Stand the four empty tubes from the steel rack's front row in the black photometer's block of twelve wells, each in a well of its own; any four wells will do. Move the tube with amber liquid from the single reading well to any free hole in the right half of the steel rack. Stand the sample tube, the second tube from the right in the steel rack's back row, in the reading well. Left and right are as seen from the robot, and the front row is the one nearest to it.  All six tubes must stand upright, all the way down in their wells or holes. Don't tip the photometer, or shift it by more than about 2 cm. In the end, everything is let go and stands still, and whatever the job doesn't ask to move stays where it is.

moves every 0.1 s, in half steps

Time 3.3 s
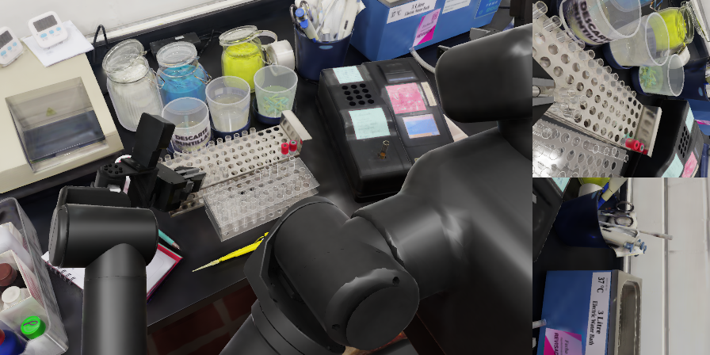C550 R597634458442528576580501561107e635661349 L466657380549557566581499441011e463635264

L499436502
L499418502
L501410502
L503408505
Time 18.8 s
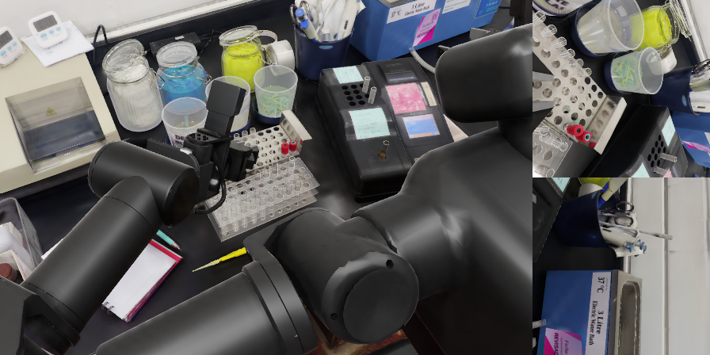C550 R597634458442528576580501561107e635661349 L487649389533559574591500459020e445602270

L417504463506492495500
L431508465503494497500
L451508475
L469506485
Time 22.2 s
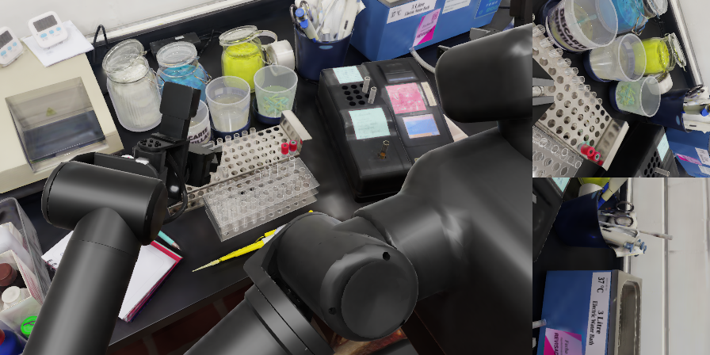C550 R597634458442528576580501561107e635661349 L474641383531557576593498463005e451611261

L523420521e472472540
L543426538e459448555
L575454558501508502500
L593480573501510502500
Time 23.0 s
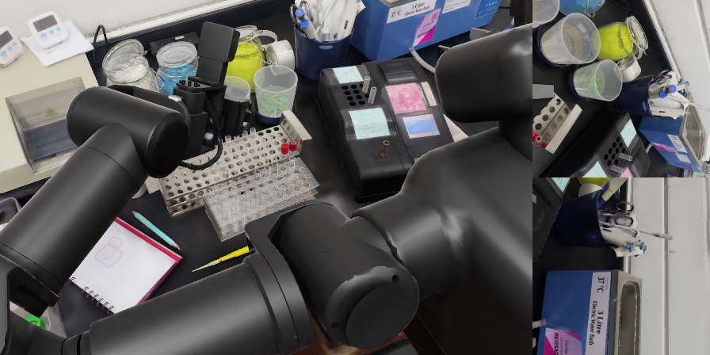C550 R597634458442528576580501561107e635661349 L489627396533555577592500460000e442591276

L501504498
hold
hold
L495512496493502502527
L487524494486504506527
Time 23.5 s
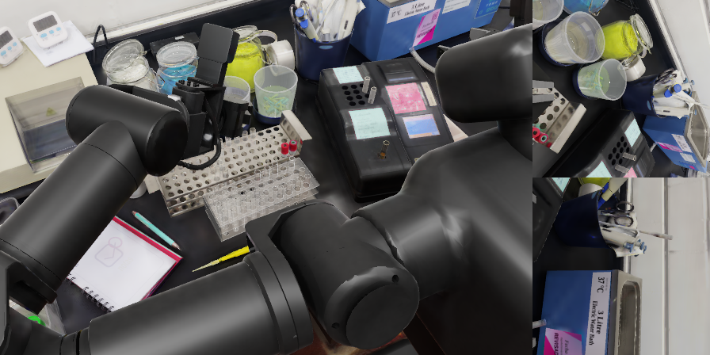C550 R597634458442528576580501561107e635661349 L488628395533558575591500459014e442587278

L476538491468506516519
L469550487453510524505
L466548488453512526500
L466546488455510524500
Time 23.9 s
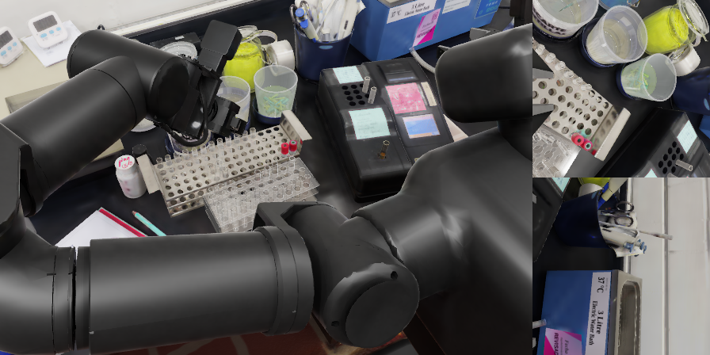C550 R597634458442528576580501561107e635661349 L483636393529579554589500454026e442568289

L475536493470506516500
L484524497485504508500
L493514496493502502500
L497506497
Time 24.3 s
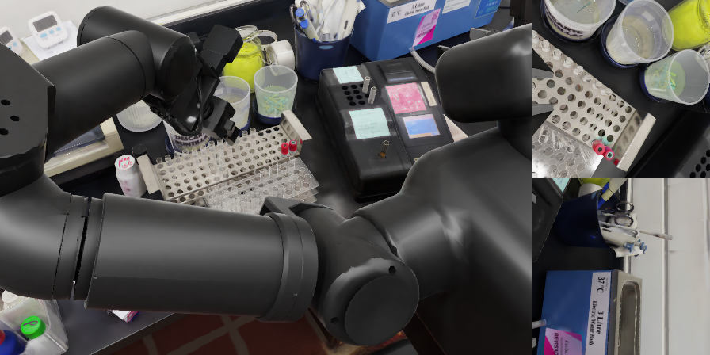C550 R597634458442528576580501561107e635661349 L479641392524588541587499451026e445560298

hold
hold
L494512500497486503500
L488522505494474505500
L492526500495482503500
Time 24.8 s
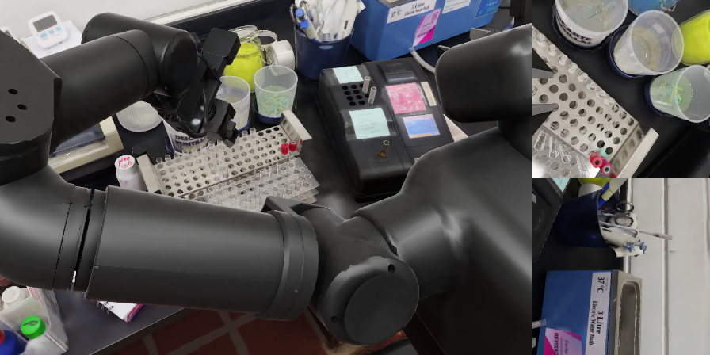C550 R597634458442528576580501561107e635661349 L478644392517589542592500461026e445560300

L495528496498492499500
L498524493
L500520492
L501514496500500500495
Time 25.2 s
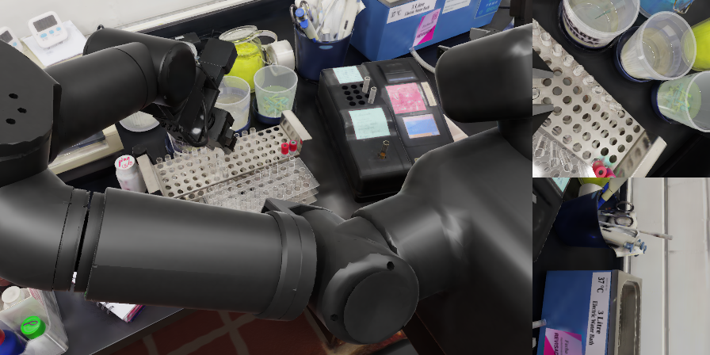C550 R597634458442528576580501561107e635661349 L477648391517589542593500463025e445561300

L503510497500500500495
L503506497500500500475
L502504499500502500478
L501502498500502500489
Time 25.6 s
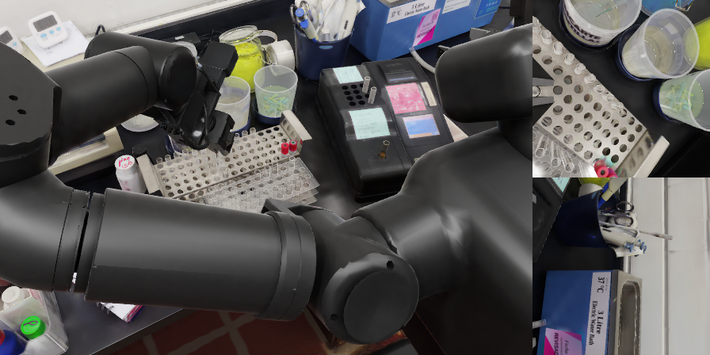C550 R597634458442528576580501561107e635661349 L477649391517589541593500463011e444562300

L500502500500500500490
L500502500500500500490
hold
L503492503
L504482507
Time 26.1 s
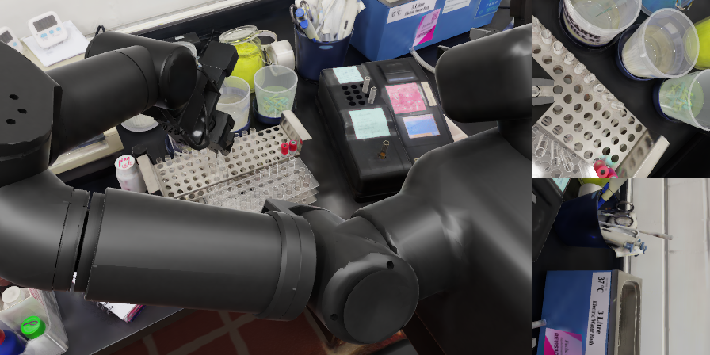C550 R597634458442528576580501561107e635661349 L477648391517590541593500463011e445561300

L504452507
L502428507
L506418514
L512422516504500499490
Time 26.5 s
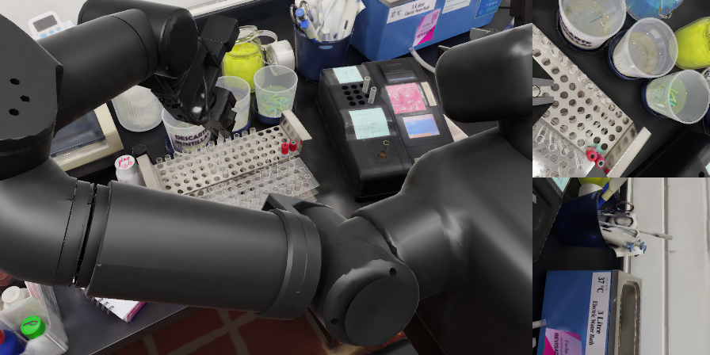C550 R597634458442528576580501561107e635661349 L479636392517590541593499463011e447556300

L547442539512504495490
L577462558519506493490
L601486567524510490490
L613502571527514487490
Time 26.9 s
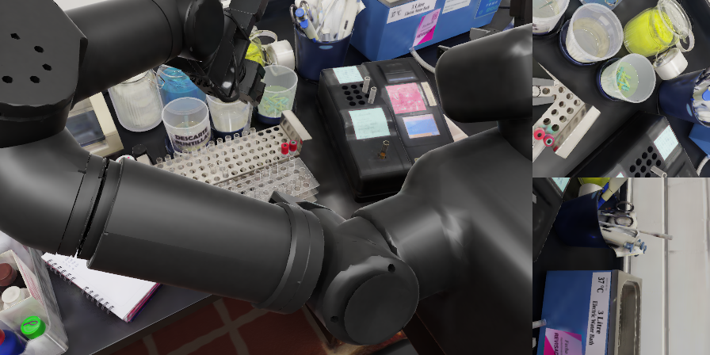C550 R597634458442528576580501561107e635661349 L494629405524581554591500459011e449553307

L618510568526514483490
L618510568528514483490
L619510571527514485490
L619510569525514485490
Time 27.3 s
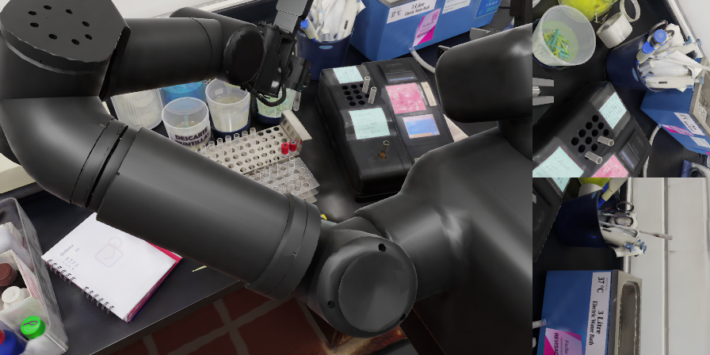C550 R597634458442528576580501561107e635661349 L518630421538564567587500450011e452558322

L615510569518510489490
L611510568513506491490
L597504560508504494490
L578506548
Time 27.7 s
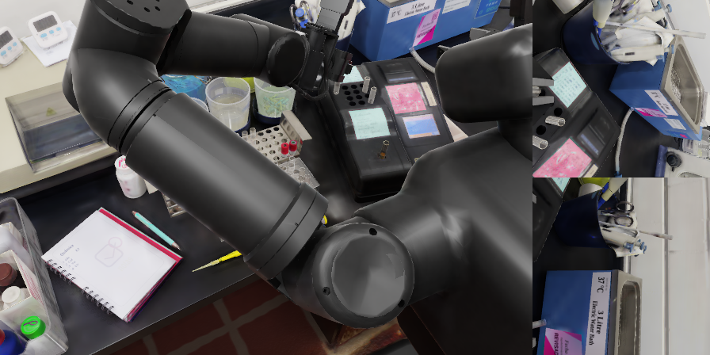C550 R597634458442528576580501561107e635661349 L537632433544557570585500447011e460562339

L552500536
L533498522
L514498510
L507496504
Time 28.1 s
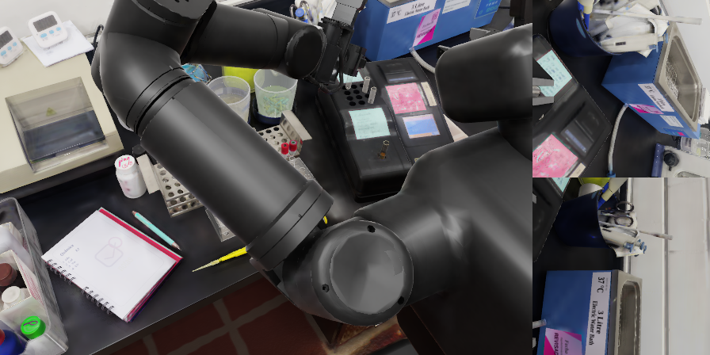C550 R597634458442528576580501561107e635661349 L544632438544556570585500447011e465562346

L503496503
L502496501
hold
L502496501
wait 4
L500504494
L499508489
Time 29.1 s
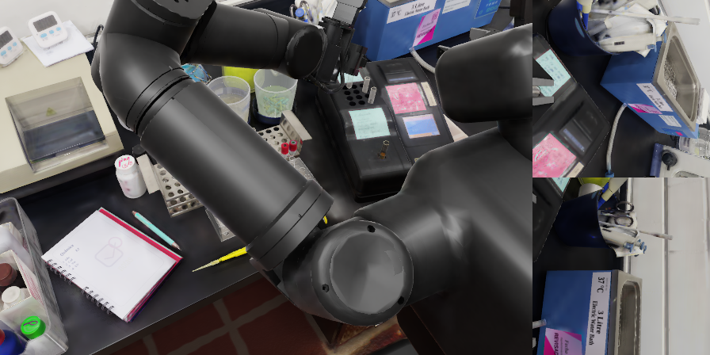C550 R597634458442528576580501561107e635661349 L545632438544556570585500447011e465562346

L498516491
L497524495
L499530496
L499532496
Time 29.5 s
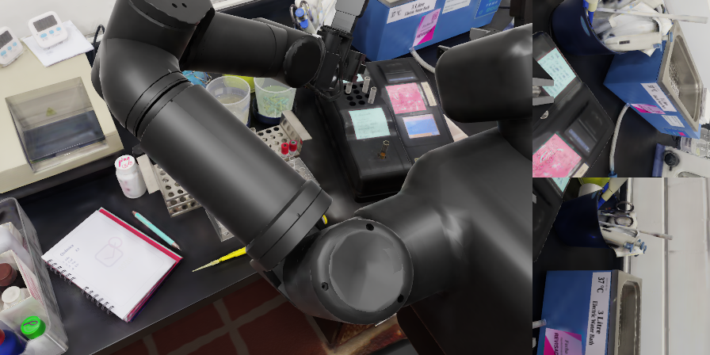C550 R597634458442528576580501561107e635661349 L544634437544556571585500447011e464564346

L499536496
L499540498
L499540498
L499538498
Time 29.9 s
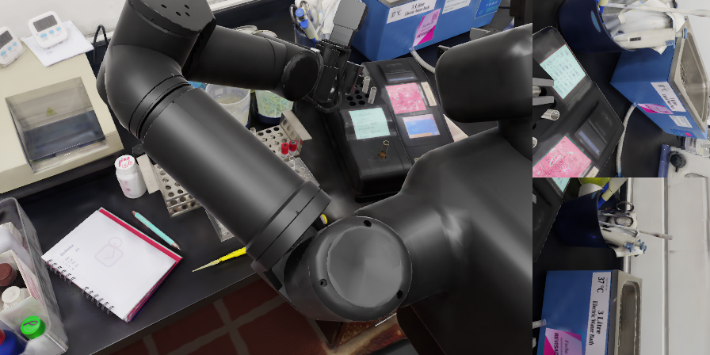C550 R597634458442528576580501561107e635661349 L544641437544555570585500447010e464568348

L501528498
L499522498
L499512498
L499508498
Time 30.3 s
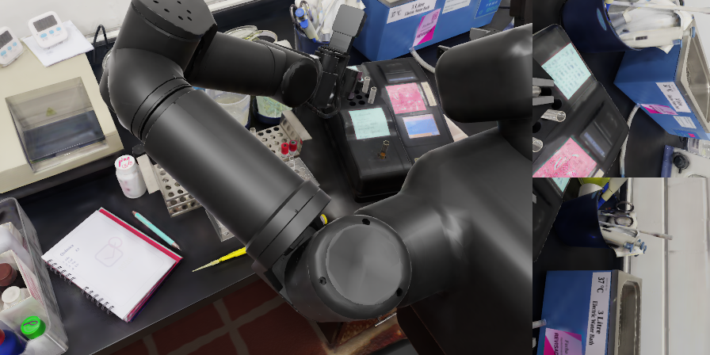C550 R597634458442528576580501561107e635661349 L544644437544556570585500447010e464570349

L501506498
L501506498
L501506498
L499506498
L499504498
hold
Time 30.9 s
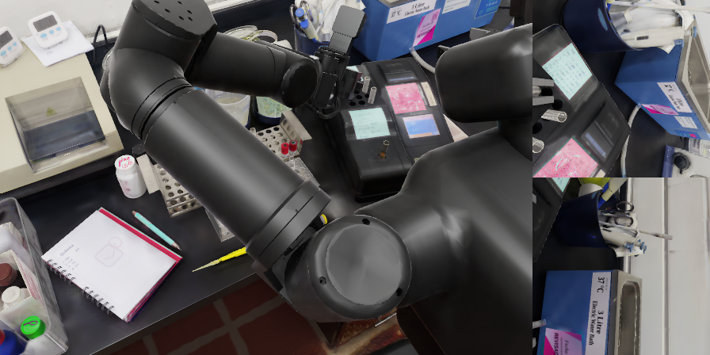C550 R597634458442528576580501561107e635661349 L544645437544556570585500447011e464570349

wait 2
L501502498499500502514
L501502498499500502512
L499484498500502500508
L497466497
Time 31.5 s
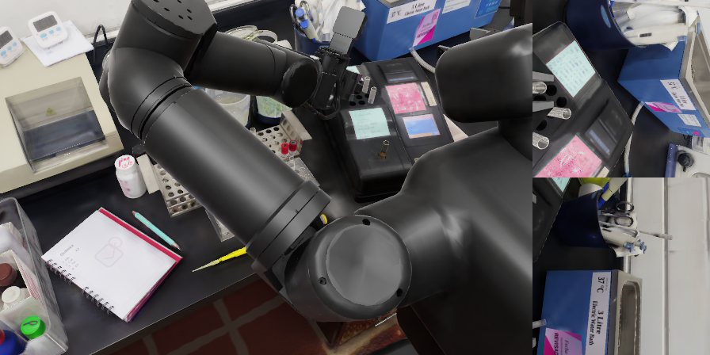C550 R597634458442528576580501561107e635661349 L544645436544557569584500446020e464570349

L476456482
L460456467502498501500
L426478447502490501500
L406500431502486501500
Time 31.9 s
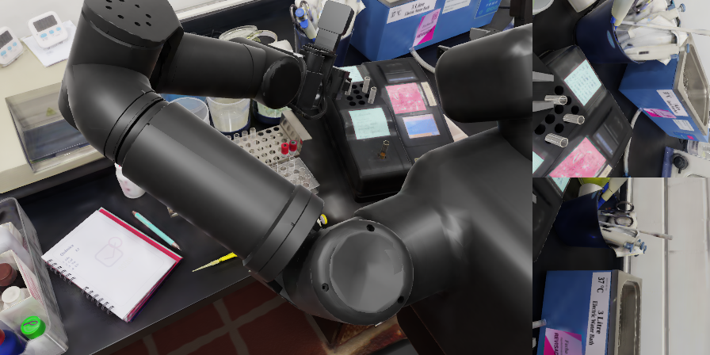C550 R597634458442528576580501561107e635661349 L533639427542556571586500450020e455567336

L396514421498484499500
L396514421500482500500
L395514423500480500500
L396516421500480500500
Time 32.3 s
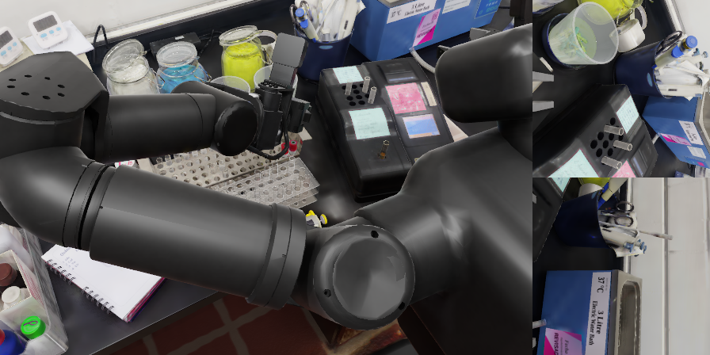C550 R597634458442528576580501561107e635661349 L514642412533557575591500459020e444571315

L395514423502480501500
L396516421501480498500
L401516425501482498500
L402516429502482499500
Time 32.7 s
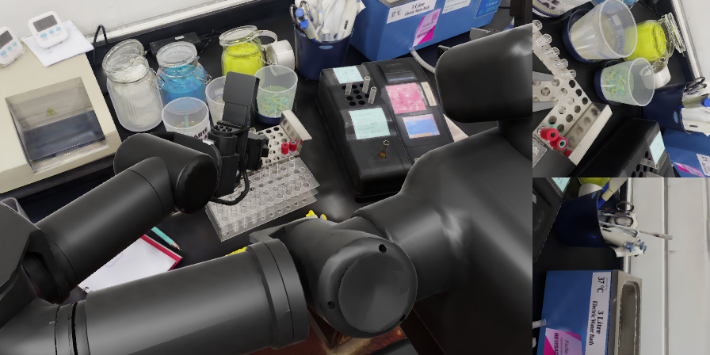C550 R597634458442528576580501561107e635661349 L490648393522558578596501472020e442591279

L420512445502488499500
L433506457503490497500
L452500473504494499500
L470502483
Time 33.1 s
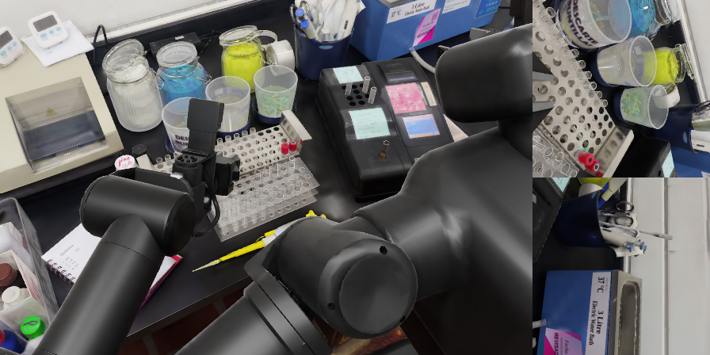C550 R597634458442528576580501561107e635661349 L479650385519557580597499477020e451611260

L485498494
L492498500
L496498501
L496498501
L496498501
L496496501
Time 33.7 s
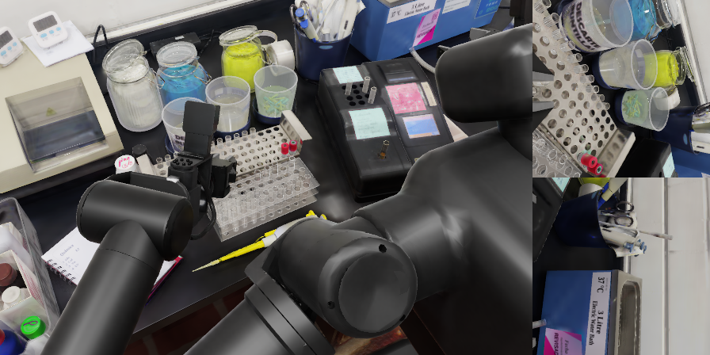C550 R597634458442528576580501561107e635661349 L478650384519557580597500477020e452612259

hold
hold
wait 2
L501510504
L502518507
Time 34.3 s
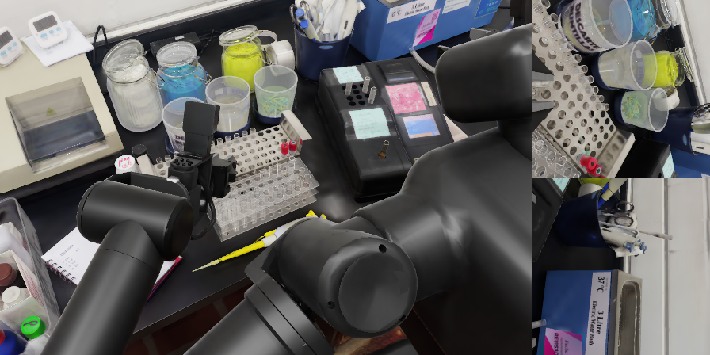C550 R597634458442528576580501561107e635661349 L478651384519557580597500477020e452611259

L502524507
L502524507
L500520506
L499516504
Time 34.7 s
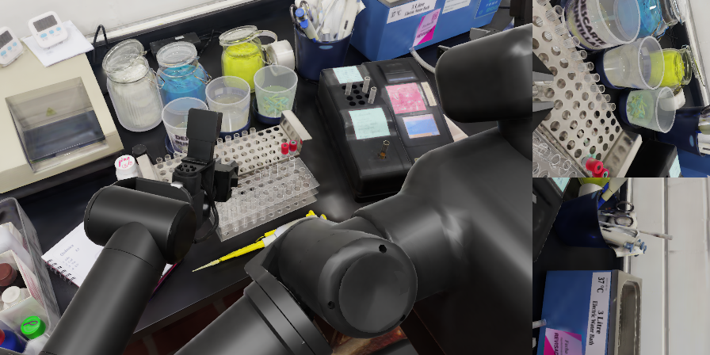C550 R597634458442528576580501561107e635661349 L478655385519557580597500477020e451611260

L499510504
L499506502
L499502502500500500479
L498502501500500500479
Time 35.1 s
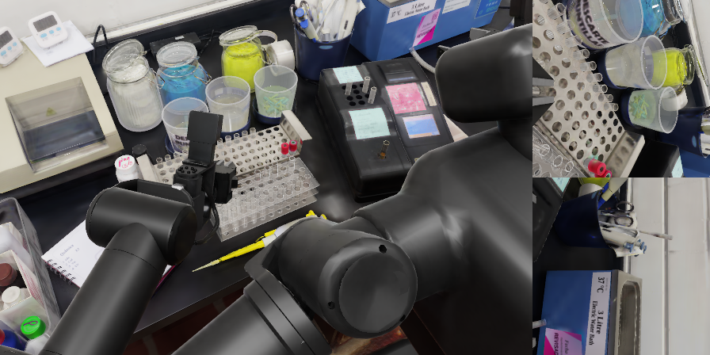C550 R597634458442528576580501561107e635661349 L478657386519557580597500477011e451610261

L498500501500500500490
L499500502500500500490
L499500502500500500490
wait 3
L499482502
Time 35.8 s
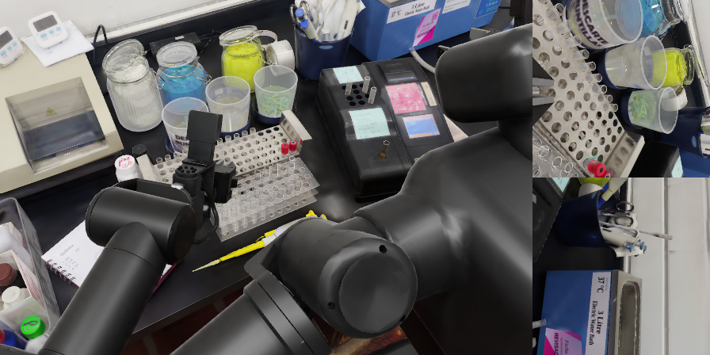C550 R597634458442528576580501561107e635661349 L478657386519557580597499477011e451610261

L500464500
L499432502
L499416502
L501408504
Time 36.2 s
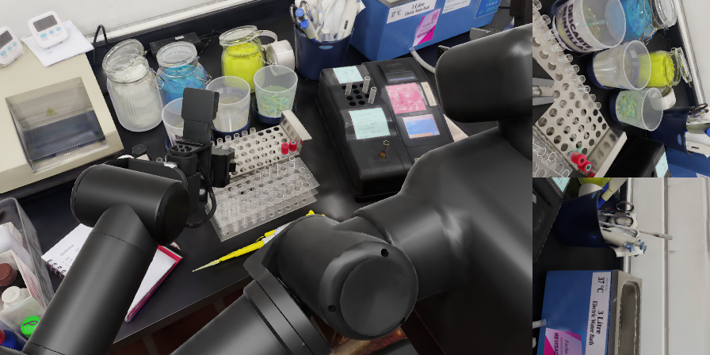C550 R597634458442528576580501561107e635661349 L478646385519558579597498478010e450609262

L502408507
L531416524503502505490
L557428542503504505490
L589462558501514502490
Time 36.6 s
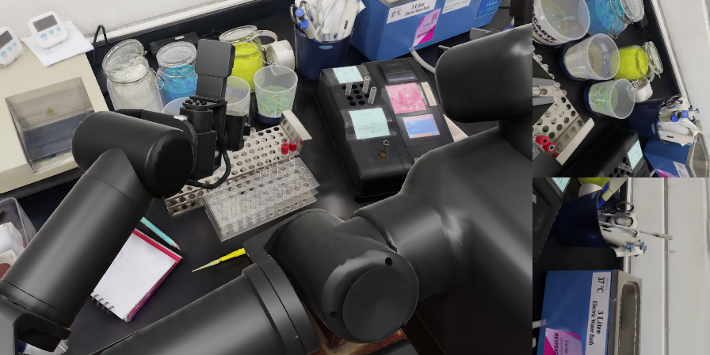C550 R597634458442528576580501561107e635661349 L487628392521556580597499475011e444595274

L607490567501518502490
L618510566498522501490
L622518567496526501490
L621516569498526501490e537402663
